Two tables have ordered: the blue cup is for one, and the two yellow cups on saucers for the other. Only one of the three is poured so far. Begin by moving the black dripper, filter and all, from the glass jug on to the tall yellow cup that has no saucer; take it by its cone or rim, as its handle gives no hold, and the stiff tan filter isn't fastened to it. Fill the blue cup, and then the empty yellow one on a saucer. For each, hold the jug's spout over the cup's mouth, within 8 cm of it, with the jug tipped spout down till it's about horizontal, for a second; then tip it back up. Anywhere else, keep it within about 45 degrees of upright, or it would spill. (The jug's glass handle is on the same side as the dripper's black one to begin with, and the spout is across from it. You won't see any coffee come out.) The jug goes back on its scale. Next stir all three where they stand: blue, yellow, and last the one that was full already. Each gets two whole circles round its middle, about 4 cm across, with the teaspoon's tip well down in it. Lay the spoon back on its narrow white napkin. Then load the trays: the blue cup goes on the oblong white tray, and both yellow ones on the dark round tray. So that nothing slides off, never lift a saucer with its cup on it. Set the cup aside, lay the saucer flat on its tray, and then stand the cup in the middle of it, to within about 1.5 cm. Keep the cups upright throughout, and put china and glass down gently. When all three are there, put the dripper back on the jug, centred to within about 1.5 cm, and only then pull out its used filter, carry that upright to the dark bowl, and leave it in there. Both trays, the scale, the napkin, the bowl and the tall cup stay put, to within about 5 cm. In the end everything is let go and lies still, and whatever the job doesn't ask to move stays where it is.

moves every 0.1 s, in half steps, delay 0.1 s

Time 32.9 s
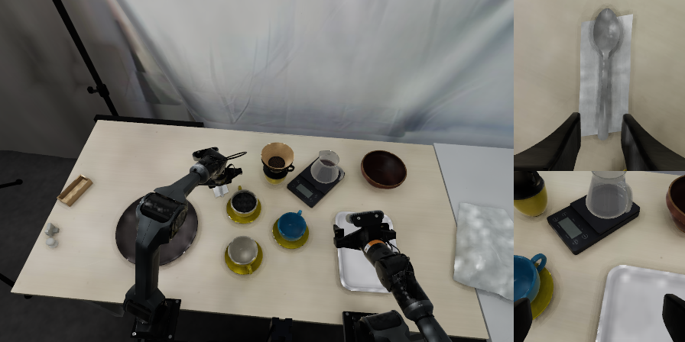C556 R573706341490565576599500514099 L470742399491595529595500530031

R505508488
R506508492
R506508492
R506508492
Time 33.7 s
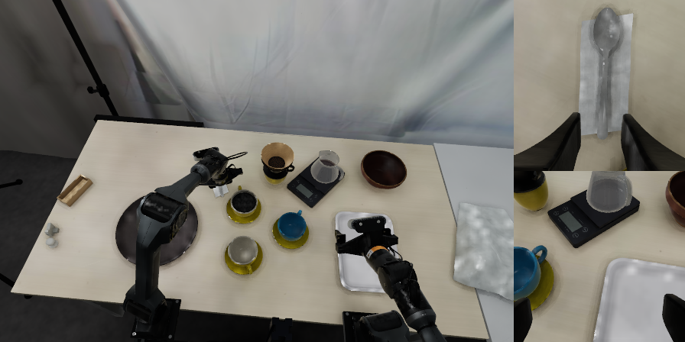C556 R573707339490566575599500514099 L470742399490595528595501531031

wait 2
L500518504
L502536506
L501546510
L501546512
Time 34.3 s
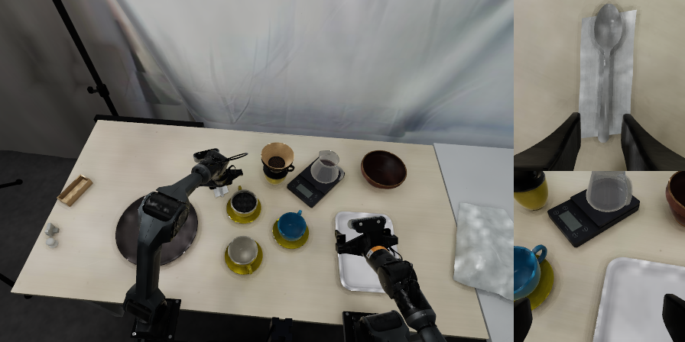C556 R573707339490566574599500514099 L470746399489596527595502531031

L501538510
L496532508
L496524508
L496520506
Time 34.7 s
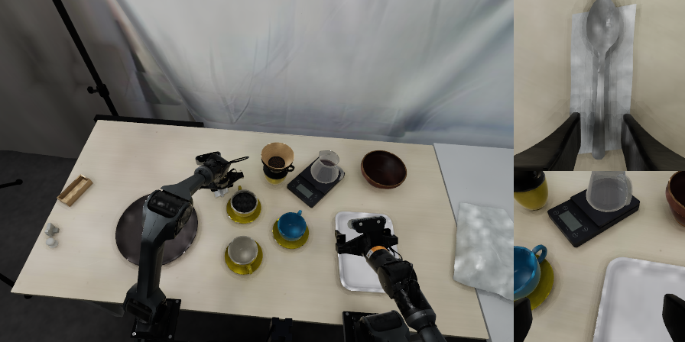C556 R573707339490566574599500514099 L471751400489595528595502530031

L496518504
L496516504
L496512502
L496508500
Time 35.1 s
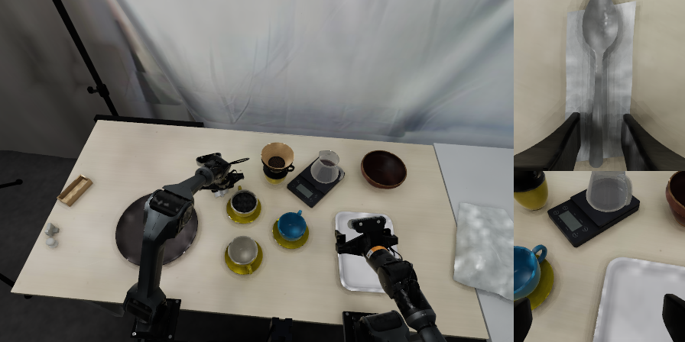C556 R573707339490566574599500514099 L471753401490595528595502530031

L496506500
L496506500
L496506500
L496504500
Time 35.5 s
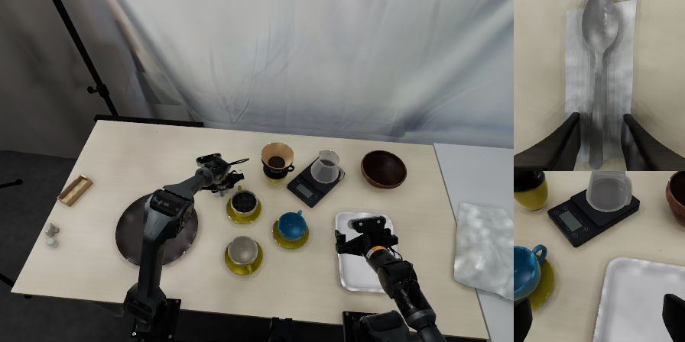C556 R573707339490566574599500514099 L471754400490595528595501530031

L496502502
hold
hold
hold
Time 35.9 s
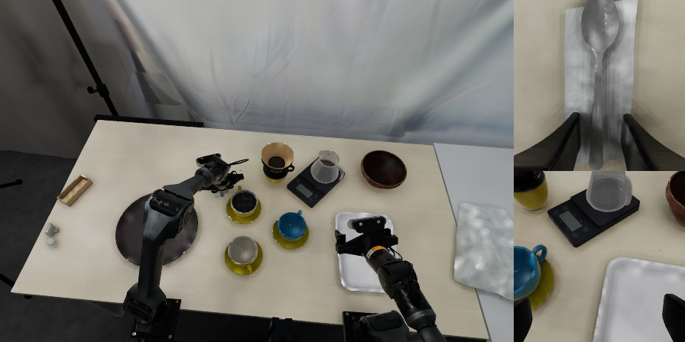C556 R573707339490566574599500514099 L471754401490595529595501530031

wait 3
L500500498500500500494
L500500498500500500494
L500500498502500500488
L504500498502500500488
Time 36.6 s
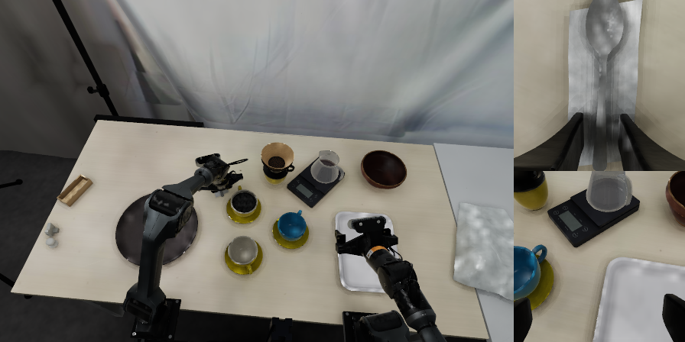C556 R573707339490566574599500514099 L470754401490595529595501530022

L504500500500500498488
L504500500500500498491
L502500500500500498492
L504498500500500500495
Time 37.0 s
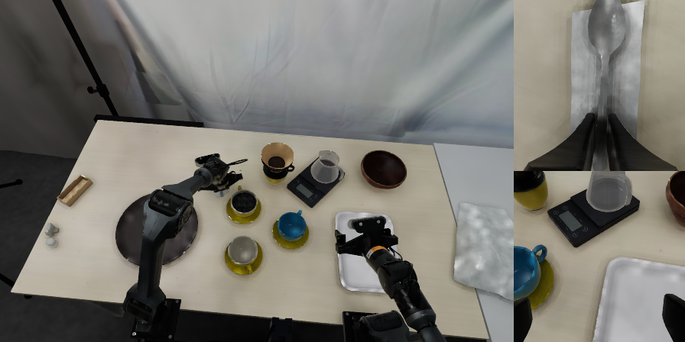C556 R573707339490566574599500514099 L470754401490595529595501530008

L502498500500500500495
L502498500500500500495
L500476500500500500495
L500452500500500500504
L510408491499490490500
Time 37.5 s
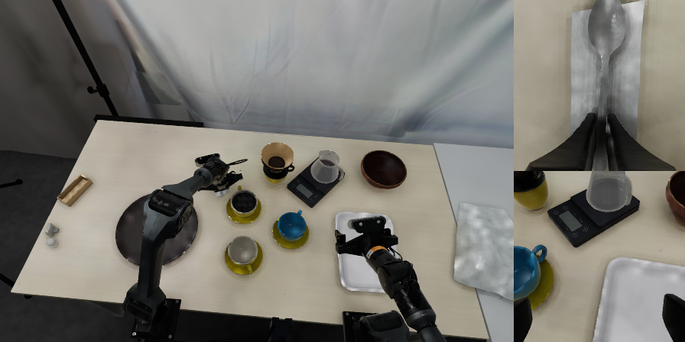C556 R573707339490566574599500514099 L470753401490595529595501530007

L519368487501480478500
L533344480498466462500
L541338474493458448500
L554352463482456439500
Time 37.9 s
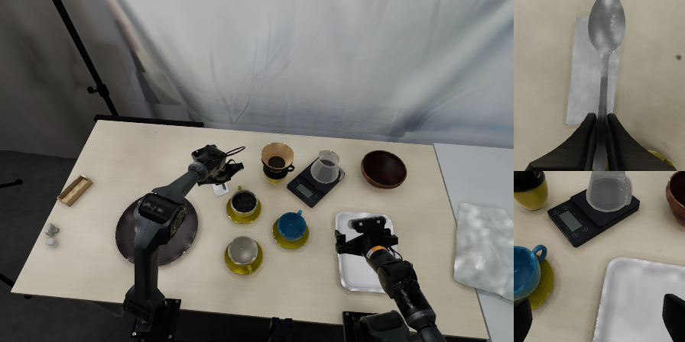C556 R573707339490566574599500514099 L475732398501596527589486544007

L565366452476458433500
L587394439468466432500
L600414430464470432500
L610438424458472432500
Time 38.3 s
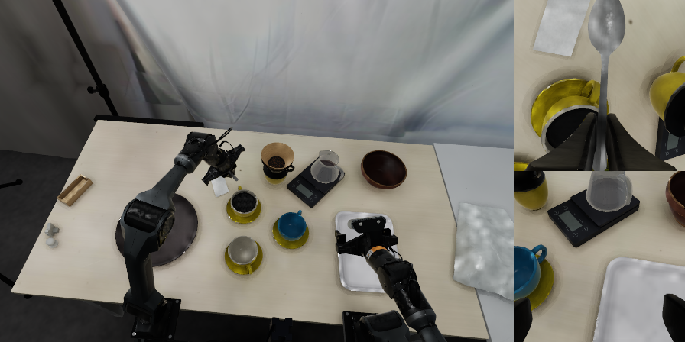C556 R573707339490566574599500514099 L487715390531594516568466565007

L614452421454474435500
L615468417448474439500
L619476415447474441500
L627478413443476445500
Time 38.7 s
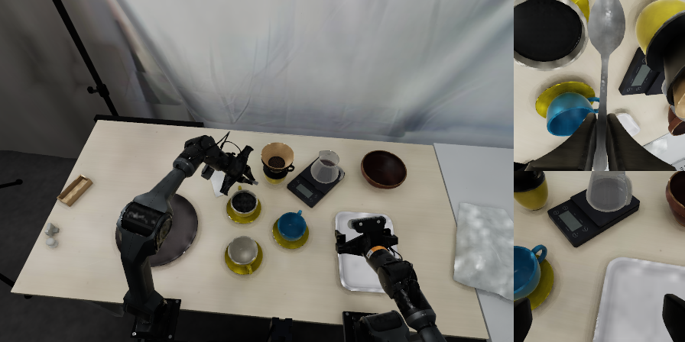C556 R573707339490566574599500514099 L504711378560580500543468584007

L633478414441476447500
L635478414441480455500
L635482412444486461500
L614490425454492473500
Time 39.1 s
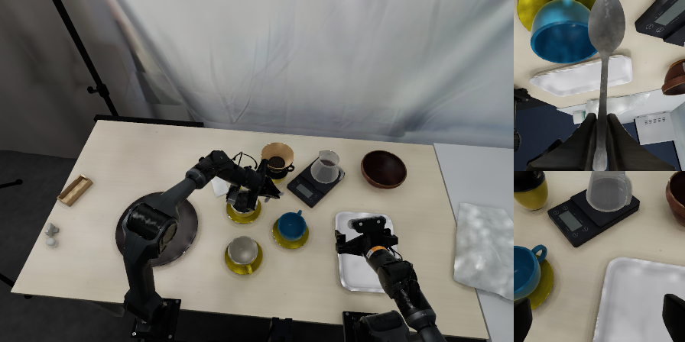C556 R573707339490566574599500514099 L525709364578560486527488596007

L591496441465498480500
L558508465477498489500
L535520478486498495500
L517516489492498496500
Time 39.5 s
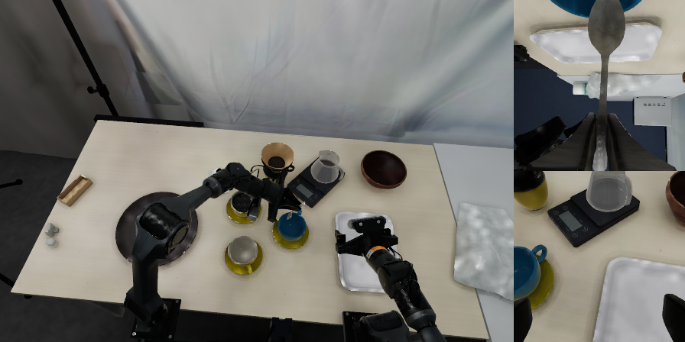C556 R573707339490566574599500514099 L537711357583552480524500597007

L510508493
L506498496
L506494496
L506494494
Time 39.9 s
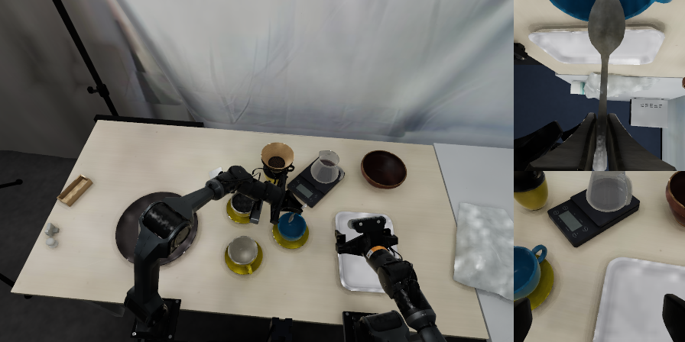C556 R573707339490566574599500514099 L537712357583552480522502597007

L506494494
L506496494
L504496496
L502498496
hold
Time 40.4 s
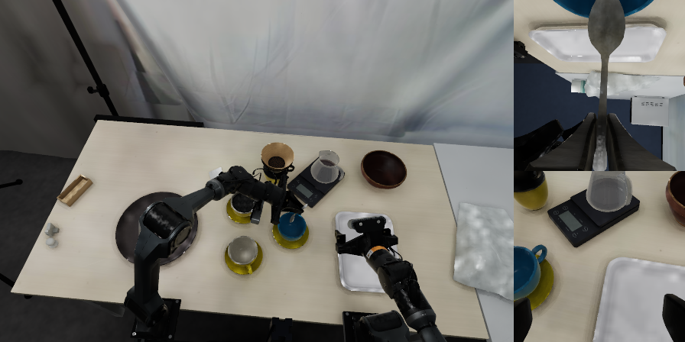C556 R573708339490566574599500514099 L538712357584551479523502597007

hold
L510516491
L517536485
L527558488
L532574496
L529564516
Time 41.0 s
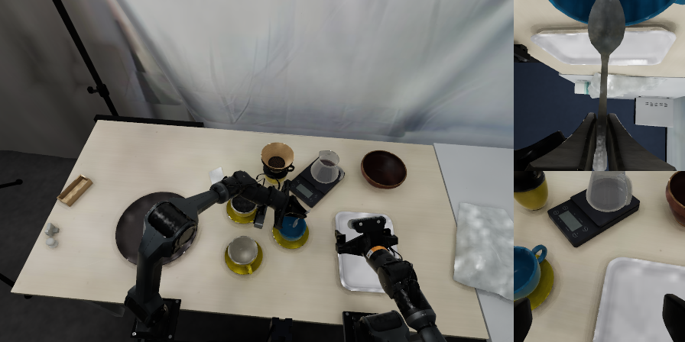C556 R573708339490566574599500514099 L542719354584550477524503597007

L524548531
L503522544
L485504549
L464496538
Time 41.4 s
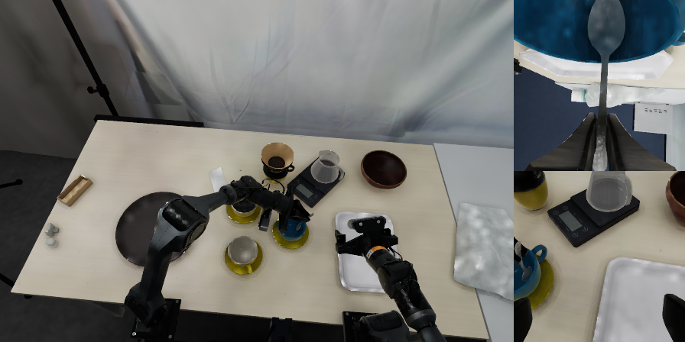C556 R573708339490566574599500514099 L544726358584550478524504597007

L450498529
L446500503
L445500483
L456496466
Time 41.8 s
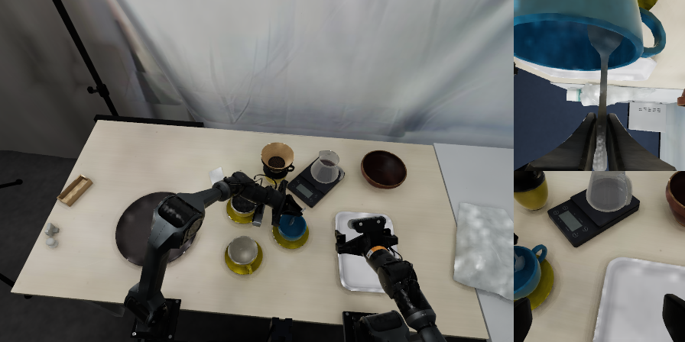C556 R573708339490566574599500514099 L537727360584551479523504597007

L469492456
L491490454
L508488457
L528490466
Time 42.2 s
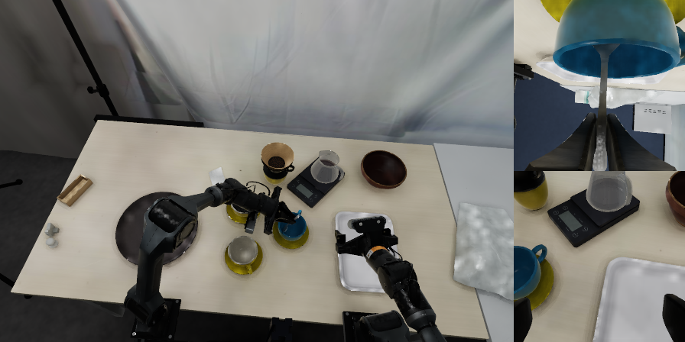C556 R573708339490566574599500514099 L534726353583550478524504597007

L541492476
L546492495
L549492513
L540494534
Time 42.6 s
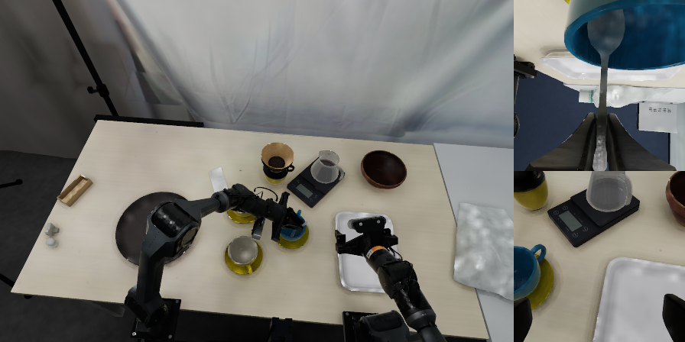C556 R573708339490566574599500514099 L541725350584550478525502597007

L531498546
L509500554
L491502557
L471502548
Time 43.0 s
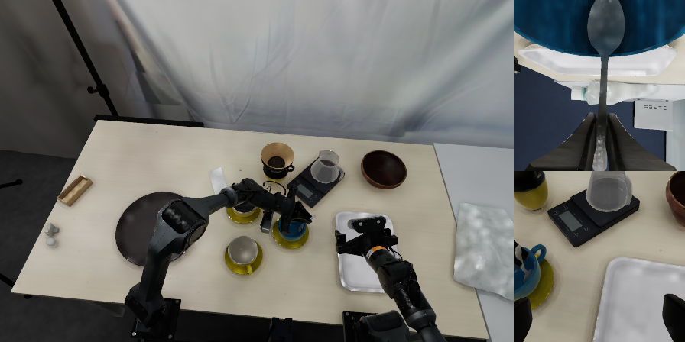C556 R573708339490566574599500514099 L546725357584550479524502597007

L456502541
L447500521
L442500505
L447500481
